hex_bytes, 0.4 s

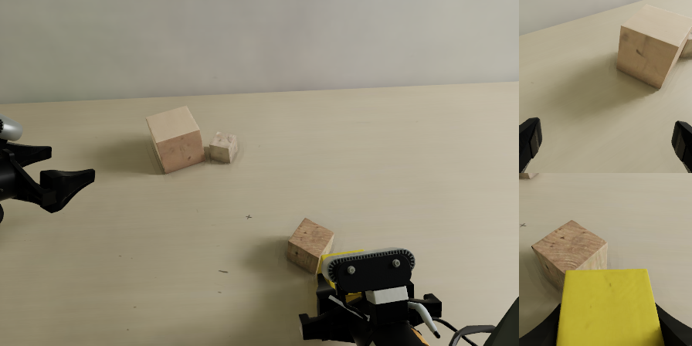R 108 442 211, -12 57 81, 99 0 15, 59. L -318 391 386, 45 49 75, 86 0 -51, 99. Camera 482, -1 73 68, 100 2 0

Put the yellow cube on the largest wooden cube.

8737FC78F88E7FB797D18800800800800800800006
